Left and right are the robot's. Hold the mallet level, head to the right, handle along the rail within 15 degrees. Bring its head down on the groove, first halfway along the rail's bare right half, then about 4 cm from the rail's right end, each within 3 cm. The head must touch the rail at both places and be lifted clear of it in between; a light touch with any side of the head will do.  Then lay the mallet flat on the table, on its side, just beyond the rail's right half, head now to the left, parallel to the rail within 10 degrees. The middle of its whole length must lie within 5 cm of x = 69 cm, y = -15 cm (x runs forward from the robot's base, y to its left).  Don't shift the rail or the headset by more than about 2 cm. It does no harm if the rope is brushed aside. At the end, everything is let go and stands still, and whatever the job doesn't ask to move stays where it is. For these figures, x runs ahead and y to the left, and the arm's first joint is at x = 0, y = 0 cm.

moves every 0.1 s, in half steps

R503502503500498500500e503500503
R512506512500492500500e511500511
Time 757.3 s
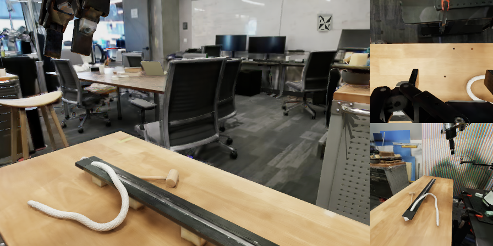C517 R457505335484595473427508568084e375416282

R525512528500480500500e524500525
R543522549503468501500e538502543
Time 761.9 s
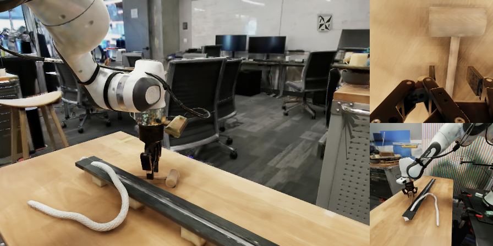C517 R470600431498600499482498402044e427472341

R501526491503506497500
R502522495503506497500
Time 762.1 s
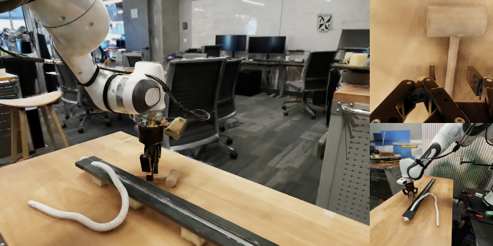C517 R470601430498600499481498402044e427473341

R502518495502506495500
R504512498502506495460
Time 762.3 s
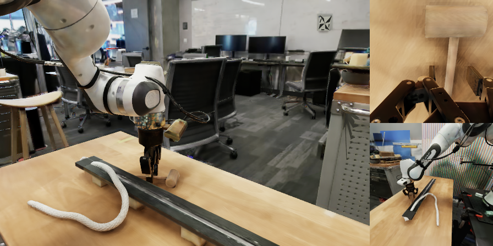C517 R470603430498600498481498402042e427473341

R504506498502506495460
R504504500503506497460
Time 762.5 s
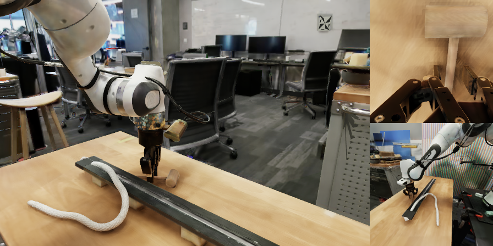C517 R470603430498600499481498402028e427473341

R504504500503506497468
R502504499503504497477
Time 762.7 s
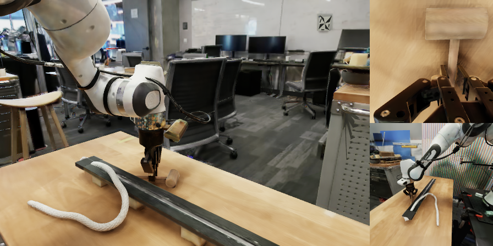C517 R470603430499600500480499402013e427473341

R498504496501502497486
R498502496501502497489
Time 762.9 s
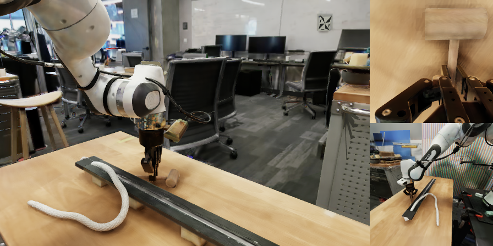C517 R470603430499600500479500402011e427473341

R498502494499500498489
R498480494499500498489
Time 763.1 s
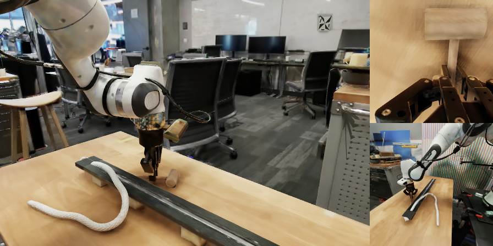C517 R470603430500600500479500402011e427473341

R498458494
R498418494
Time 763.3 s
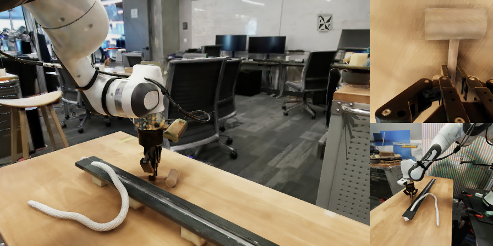C517 R470602430500600500479500402011e426472341

R498376496
R498352494
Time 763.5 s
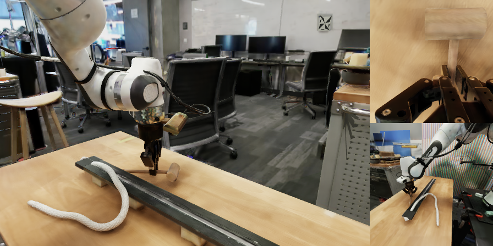C517 R471596431502600501479502402011e425468340

R492342491
R486382487496500506490
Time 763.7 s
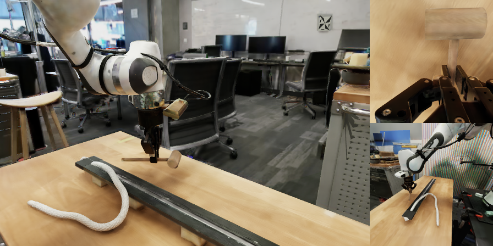C517 R472585432504600501479502402011e424462338

R483426486497500508490
R482464484498500510490
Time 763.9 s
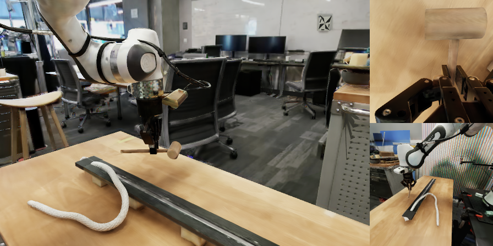C517 R472580431504600501479502402011e423459337

R482486488498500510490
R483490492498500510490
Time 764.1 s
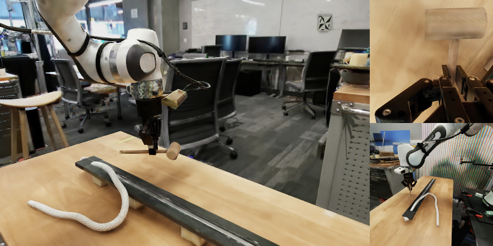C517 R472580430504600500479501402011e423458336

R485486496499500509490
R491482499501500508490
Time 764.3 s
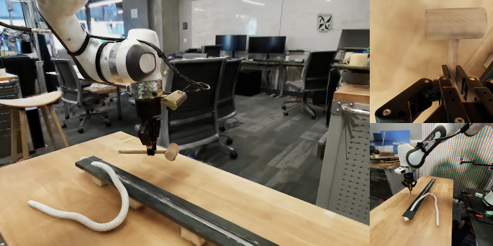C517 R470580430502600500478500402011e423458336

R496484500
R499488498
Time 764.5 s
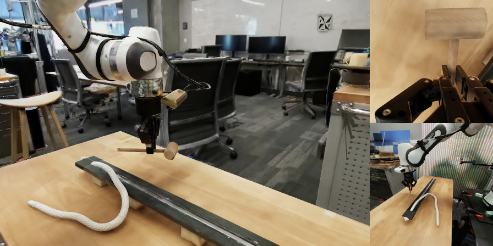C517 R470579430500600500478500403011e423458335

R500494500
hold
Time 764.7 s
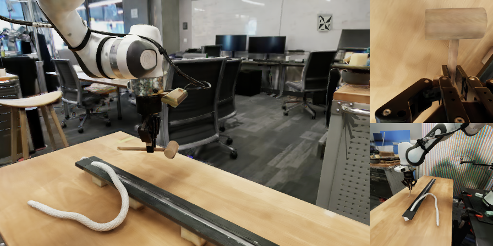C517 R470578430500600500478500402011e423457335

hold
hold
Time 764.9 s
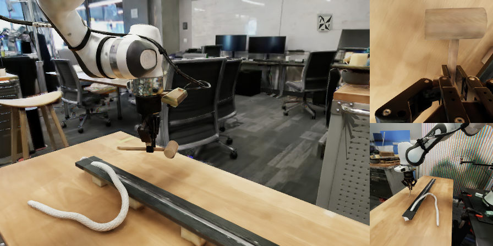C517 R470578430500600500479500402011e423457335

hold
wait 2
R515500474500512500490
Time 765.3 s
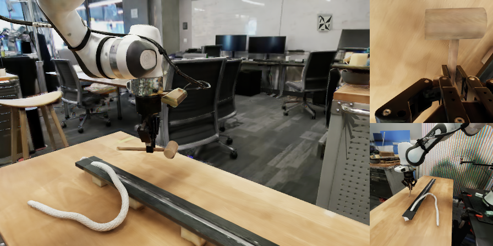C517 R470578429499600500479500402011e423457335

R527498447502522504490
R531496441501524502490
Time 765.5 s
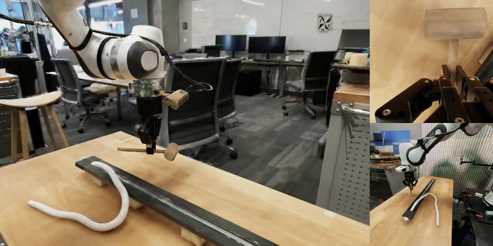C517 R471579426497600500475499403011e424456334

R538490427501532502490
R540488420503536501490
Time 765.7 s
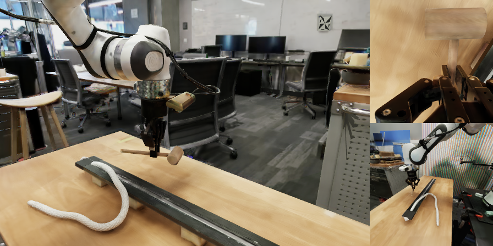C517 R474579421496600500469499405011e425455331

R535486420503538503490
R537486414505540502490
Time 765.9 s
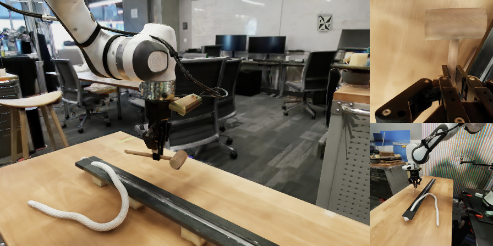C517 R477578415494600501461498408011e426453328

R539486412504540500490
R540486409504540500490
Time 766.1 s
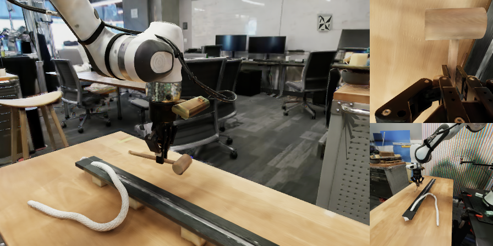C517 R480578409493600502453498412011e427450324

R539486407504536500490
R539486407504534500490
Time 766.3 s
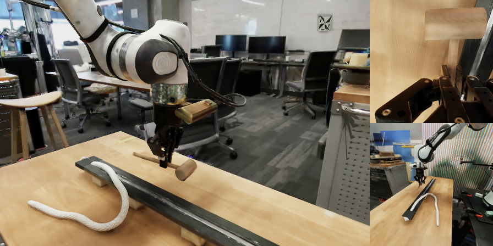C517 R483577402492600503446498416011e427448321

R539486407504530498490
R528488434503524497490
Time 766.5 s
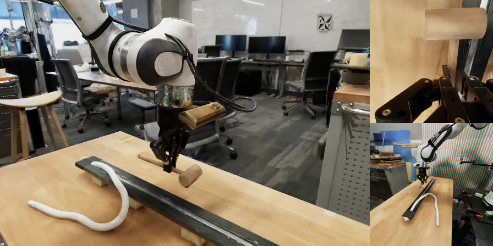C517 R487577395491599505441498419011e428446318

R528490434503516497490
R530494433501512497490
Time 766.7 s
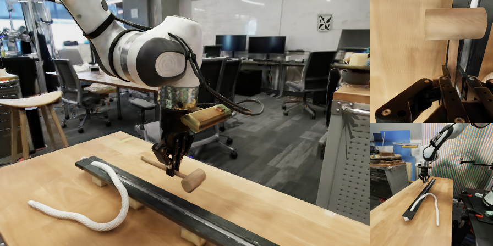C517 R488577390491599505438498422011e428444315

R537494423501508497490
R532494438502506495490
